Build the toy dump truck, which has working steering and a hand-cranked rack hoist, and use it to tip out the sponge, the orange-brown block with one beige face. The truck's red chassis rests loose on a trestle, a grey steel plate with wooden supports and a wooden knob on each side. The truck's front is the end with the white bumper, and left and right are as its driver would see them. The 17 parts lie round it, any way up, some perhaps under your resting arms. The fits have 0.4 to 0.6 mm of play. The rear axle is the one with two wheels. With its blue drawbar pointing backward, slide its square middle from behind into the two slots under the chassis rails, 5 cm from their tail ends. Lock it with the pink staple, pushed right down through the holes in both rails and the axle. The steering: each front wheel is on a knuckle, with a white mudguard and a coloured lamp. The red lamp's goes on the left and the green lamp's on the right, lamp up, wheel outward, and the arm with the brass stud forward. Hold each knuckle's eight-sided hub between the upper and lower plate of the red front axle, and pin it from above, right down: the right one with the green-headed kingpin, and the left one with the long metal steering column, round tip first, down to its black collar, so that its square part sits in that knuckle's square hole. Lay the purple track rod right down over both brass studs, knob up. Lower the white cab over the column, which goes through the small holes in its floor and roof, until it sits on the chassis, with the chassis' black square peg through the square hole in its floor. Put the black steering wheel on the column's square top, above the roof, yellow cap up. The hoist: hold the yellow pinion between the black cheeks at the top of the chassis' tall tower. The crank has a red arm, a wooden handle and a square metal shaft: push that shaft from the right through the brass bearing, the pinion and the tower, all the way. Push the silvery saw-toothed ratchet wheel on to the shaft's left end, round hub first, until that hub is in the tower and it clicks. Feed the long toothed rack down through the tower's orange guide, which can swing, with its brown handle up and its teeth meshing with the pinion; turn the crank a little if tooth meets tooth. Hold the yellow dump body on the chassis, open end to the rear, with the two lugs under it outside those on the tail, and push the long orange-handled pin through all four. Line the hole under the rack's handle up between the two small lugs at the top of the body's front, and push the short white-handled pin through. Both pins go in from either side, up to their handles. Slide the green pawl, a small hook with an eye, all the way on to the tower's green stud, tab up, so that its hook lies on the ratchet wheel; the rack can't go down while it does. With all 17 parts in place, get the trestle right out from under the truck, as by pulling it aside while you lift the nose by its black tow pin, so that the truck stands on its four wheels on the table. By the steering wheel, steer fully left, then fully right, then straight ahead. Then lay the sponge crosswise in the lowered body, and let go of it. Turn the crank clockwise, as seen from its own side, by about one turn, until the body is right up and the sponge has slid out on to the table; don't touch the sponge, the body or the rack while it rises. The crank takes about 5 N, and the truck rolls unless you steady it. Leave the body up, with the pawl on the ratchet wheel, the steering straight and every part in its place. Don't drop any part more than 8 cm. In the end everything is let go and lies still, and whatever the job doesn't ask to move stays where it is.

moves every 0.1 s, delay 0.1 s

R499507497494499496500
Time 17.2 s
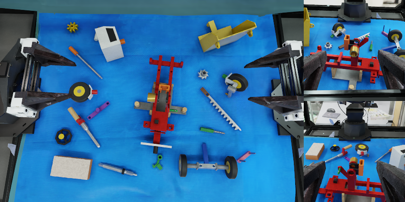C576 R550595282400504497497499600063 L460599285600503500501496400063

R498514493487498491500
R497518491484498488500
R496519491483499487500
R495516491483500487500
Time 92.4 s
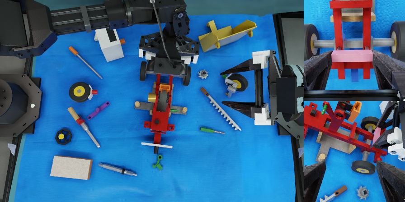C576 R543614284419558512488464593062 L511642311498596471401502513047

L500513500
L499515501
L499517501
L499516501
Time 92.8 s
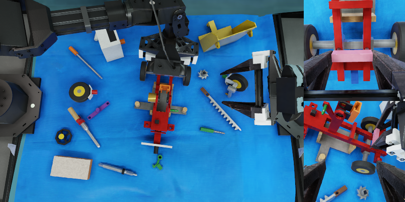C576 R543614284419558512488464593062 L511644311498596472401502513047

L499513501
L499512501
L499511501
L499510500
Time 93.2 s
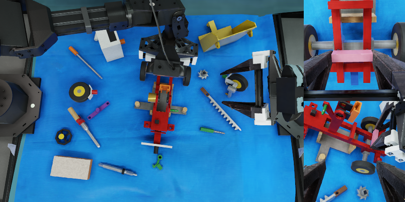C576 R543614284419558512488464593062 L511645311498596472401502513047

L499508501
L499505500
L499502500
hold
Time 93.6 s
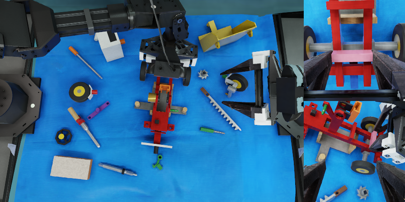C576 R543614284419558512488464593062 L512647311498596471401501513047

hold
L499502500
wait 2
R514506501504498495500 L500501500500500500517
R528513504509496491500 L500501500500500500517
R529512503509496491500 L500501500500500500515
R530514503509495489500 L501498501
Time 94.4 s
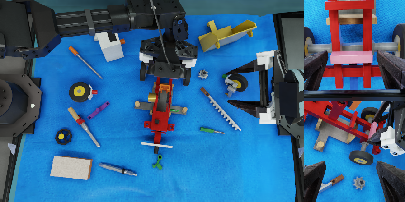C576 R548617285423562514483459589062 L511648311497596471401501513061

R532517504510494485500 L501497500
R532519506510494482500 L501498500
R529519507508494481500 L501497500
R523518507507495480500 L501484504
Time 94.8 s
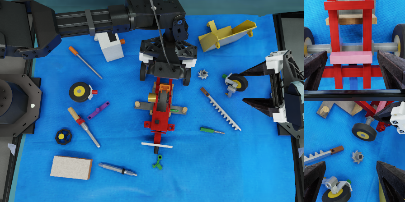C576 R559623287434573517467452581062 L511648311497596471401501513062

R519517508506497479500 L501470507500500499500
R512512507504498481500 L502457508501499495500
R507507505502498484500 L502451508502498492500
R505505505501499486500 L503445507503498490500
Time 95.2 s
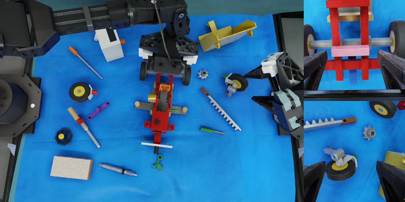C576 R566629289453586519451456575062 L511642312497596471401501514062

R502502503500500491500 L503458506502498492500
R502503503500499490500 L505463493503494491496
R502504504500498487500 L506464482505489489500
R502504505499499487500 L506466478505489489500
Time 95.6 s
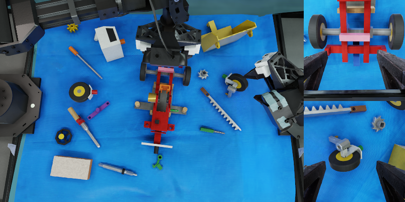C576 R567631290466592519443463573062 L511630312506596474401508509060

R503505505498499486500 L506468468504489489492
R504506505497498484500 L506472465502487489492
R503505504497499487500 L505476471502489490495
R503503504496500487500 L504477470501490489493
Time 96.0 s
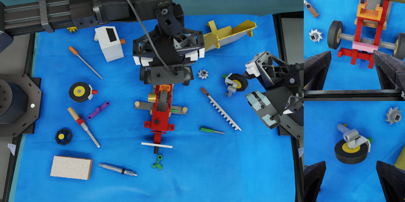C576 R569634292483597517435476572062 L513622302520596480402519494052

R503504504494499485500 L505475468500488488494
R502503503495499488500 L504477472499490489500
R502505504493499487500 L504478468498490489494
R501505503492499486500 L505479466497487488495
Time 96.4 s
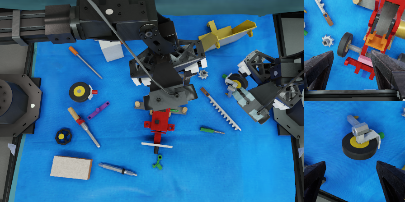C576 R571636293500599512430492571062 L514617291532593483406529481045

R501504504493500489500 L504482472497490489500
R498503504491499489500 L505483467495491489500
R495505504489498487500 L505484465493488488500
R495503503491500489500 L505485472494490490500
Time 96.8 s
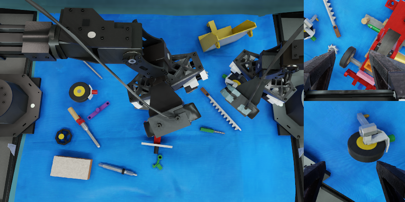C576 R571639295516599503429510570062 L516613281545588484414538466041

R491503504489500490500 L505487467493492490500
R488503504488498491500 L505488468492490490500
R489503505489499492500 L505489471493491490500
R487502504491498495500 L503490473493494492500
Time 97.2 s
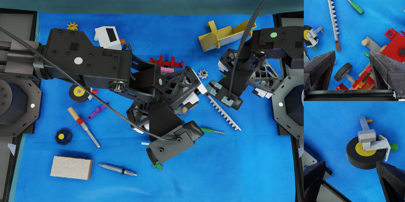C576 R568641296530595491430528566062 L517611270555582483423542452041

R486502503492498497500 L503491478493495493500
R486500502493498498500 L503492481494495494500
R488500502494499499500 L503492484495496494500
R490499502495499500500 L503492486496497495500
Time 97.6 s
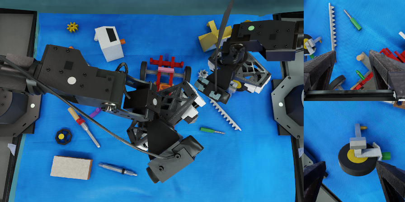C576 R564643297535592484431537562062 L518611263561577481428542445041

R492498501496499500500 L502491488496497495500
R493498501496499500500 L501492490497497496500
R495500500497499500500 L501491493498498496500
R498501499 L501491496499499497500
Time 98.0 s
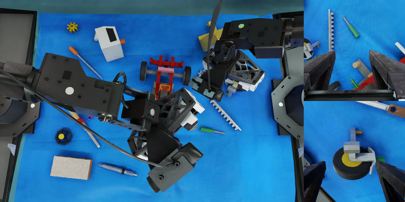C576 R561644298537591481431541560062 L518611259563575480432542441041

R499501498 L501492498
R499499498 L501491498
R500498498 L501491498
R501497498 L501492498
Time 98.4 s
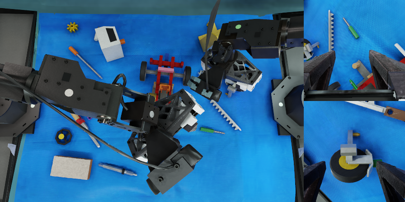C576 R561645298536591481431540560062 L518611259564574480432542440041

R501497498 L501492497
R501497498 L501494498
R501497498 L501497500
R501497499 L501498500
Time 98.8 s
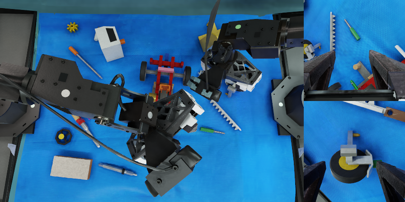C576 R561645298536591480431541559062 L518610258565573480433543440041

R501497499 L501498500
R501498500
R501498500
hold
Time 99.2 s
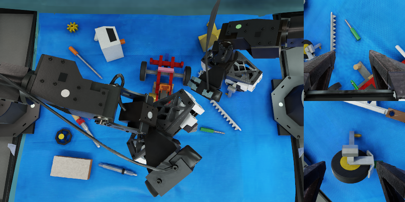C576 R561645298536591480430541559062 L519610258565573480433543440041

hold
hold
hold
hold
R503508499500501501473
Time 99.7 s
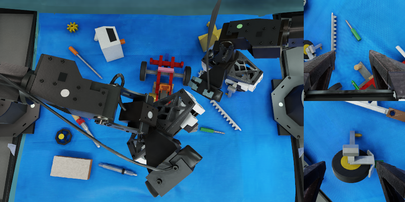C576 R561644297536591480430541559062 L519609258565573480433543440041

R506514499499501502473
R507517499499501502484
R505511499
R503509499
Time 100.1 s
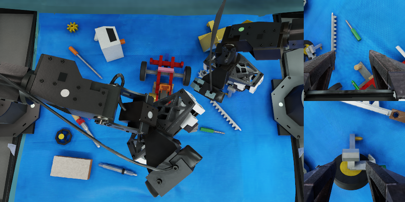C576 R563648297534591479430540559036 L519609258565573480433543440041

R503509498
R503510497
R503510497
R502509497
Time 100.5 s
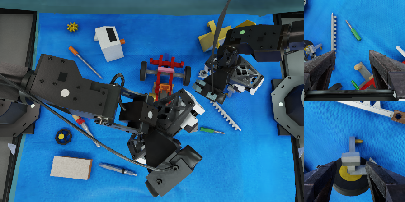C576 R564651297533592478430539560036 L519609258565573480433543440041

R503510497
R503511496
R503509497
R502506498
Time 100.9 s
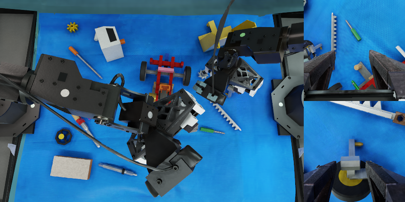C576 R565653296533592478430539560036 L519609258565573480433543440041

R501504498
R501504498
R501504498
R501503498
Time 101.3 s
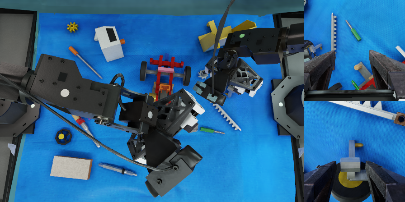C576 R565653296533592478430539560036 L519609258565573480433543440041

hold
hold
hold
hold
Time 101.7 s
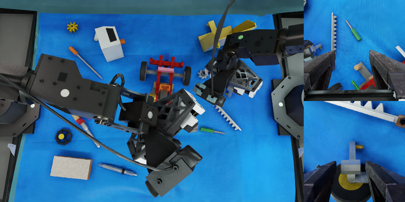C576 R565654296534592478430540559036 L519609258565573480433543440041

hold
R500500500500499500464
R500500500500499500464
R500500500500499500477
R500500500500500500477
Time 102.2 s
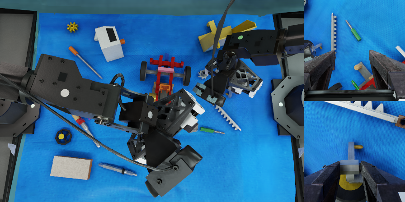C576 R565654296534592478430540559023 L519609258565573480433543440041

R500500500500500500477
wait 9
R500486500500499501490 L494511508502503503500
R500471499 L488521515504505506500
R494472495503495509490 L491522513504503505500
R488479492506492516490 L498515509502500503500
R485487489507489520490 L500509504
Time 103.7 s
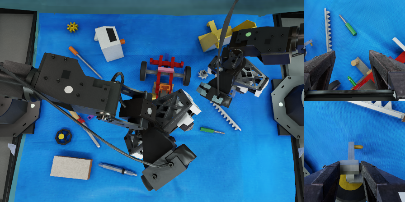C576 R565648294531593481426536557023 L517613260562576479429543445041

R487491488506488520490 L500509503
R487492488505489520490 L500509504
R487492488505489521490 L500509504
R487492487505489521490 L500509503
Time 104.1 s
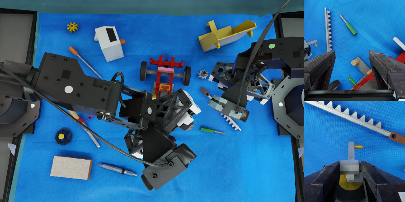C576 R562646290510599490412514546023 L517613260562576479429543445041

R486492487505489521490 L500509503
R485492486505489521490 L500508503
R485492486504489520490 L500507503
R485491485504488520490 L500505503
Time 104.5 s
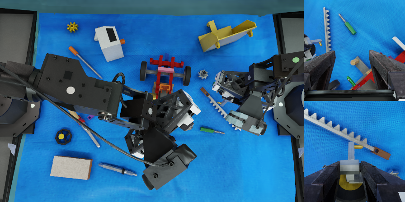C576 R558645285487599495406489533023 L517615260561577480428543445041

R485491485503489520490 L500502503
R485491484503488521490 L500500502
R484491484503488521490
R484491482503489520490
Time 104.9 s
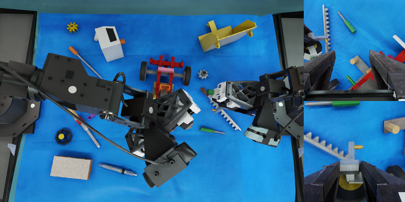C576 R554643280465593495408466517023 L517616261561577480428542445041

R483490482503489520490
R483490481502488520490
R482489480502488521490
R482489479502489521490
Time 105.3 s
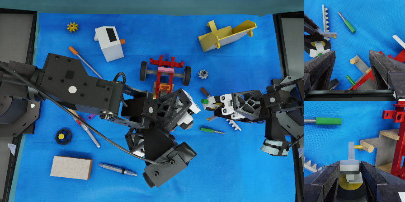C576 R550642274445583491416445501023 L517616261561577480428542445041

R481488477502488521490
R481488477501488520490
R480489476501488520490
R481490477501489519490
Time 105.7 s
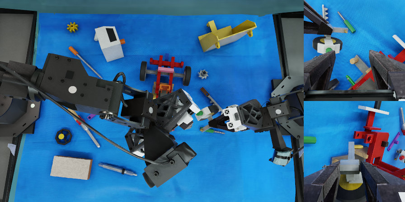C576 R544639266429568484433427487023 L517616261561577480428542445041

R483491479500492517490
R486492483499495513490
R491494490498498508490
R492495493498498506490
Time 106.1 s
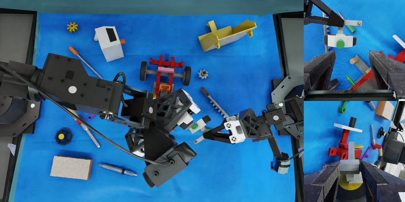C576 R539637260420555476449416479023 L517616261561577480428542445041

R492495493499498507490
R492495492499498507490
R493496492499498506490
R493496493499498506490
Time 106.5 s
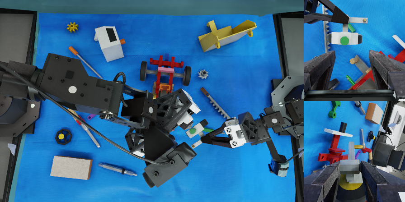C576 R537636257417549473456413477023 L517616261561577480428542445041

R493496493499497506490
R493495493499497506490
R495496495498499504490
R496497497
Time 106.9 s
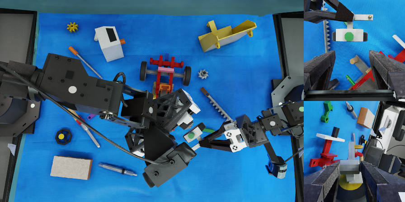C576 R535636255415544470463411474023 L517616261561577480428542445041

R497497498
R497497499
R497497500
R497497500
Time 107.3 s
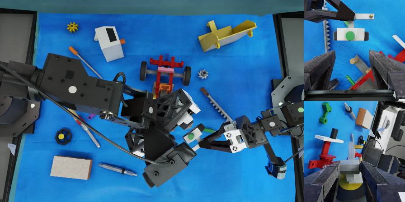C576 R535636255415543470463411475023 L517616261561577480428542445041

R498497500
R498497500
R498497500
R499498500
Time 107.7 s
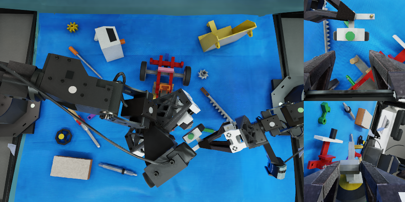C576 R535636255415543470463410476023 L517616261561577480428542445041

R499498500
R499498501
R498498501
R499499500
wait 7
L507506499500501500483
L512509497501503500483
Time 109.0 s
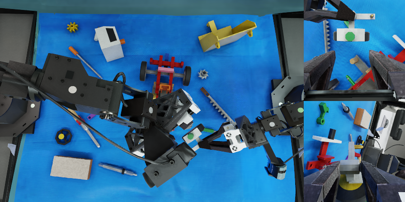C576 R535635254415542470464410476023 L517616261560577480428542445038

L515512497501503501490
L514512497
L511510498
L509510497
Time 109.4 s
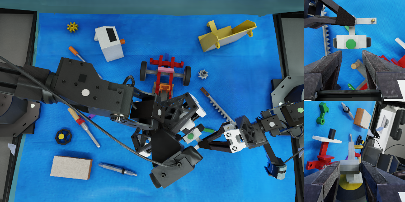C576 R535635254415542470464410476023 L520619260559578479426542448025

L509509497
L509507497
L508507497
L508507495
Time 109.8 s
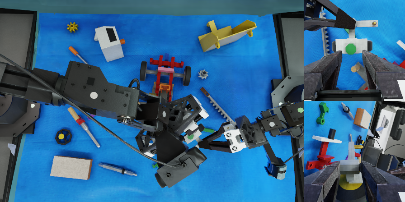C576 R535635254415542470464410476023 L522622260559578479426542447025

L507505496
L505503497
L504501497
L503501497
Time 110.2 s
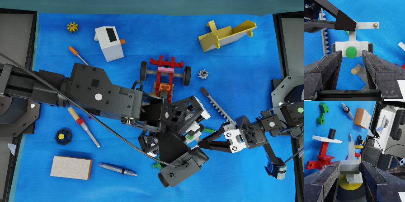C576 R535635254415542470464410476023 L523623260559578480426542447025

L503501497
L503501497
L503501497
L502500497
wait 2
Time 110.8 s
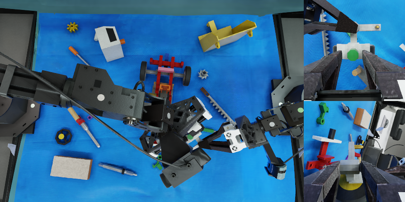C576 R535635254415542470464410476023 L524623259559578479426542447025

hold
hold
hold
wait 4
L500501500500500500475
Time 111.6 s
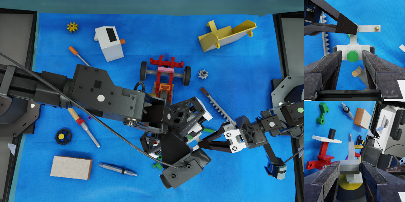C576 R535635254415542470464410476023 L524623259559578479426542447025

L499501500500500500475
L500500500500500500488
L500501500500500500488
L500500500500500500488
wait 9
R500500500500500500514
R500500500500500500514
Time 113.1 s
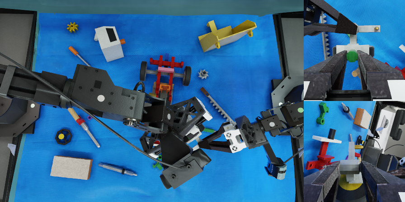C576 R535635254415542470464410476024 L524623259559578479426542447012

R500500500500500500512
hold
hold
hold
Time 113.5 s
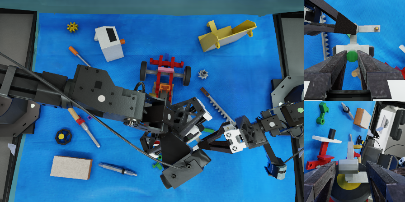C576 R535635254415542470464410476036 L524623259559578479426542447012

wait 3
R508497504
R516492507
R522492509
R524493510
R522496509499502496500 L486499494498499501490
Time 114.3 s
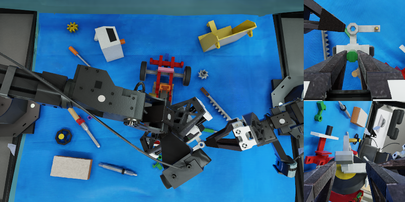C576 R539631256414541469465409476036 L524623259559578479426542447012

R519500508497503493500 L473499487497498502490
R518503508496504492500 L462497481496497502490
R514504505497503493500 L471494484497499501490
R508508504496504492500 L470496487497498501490
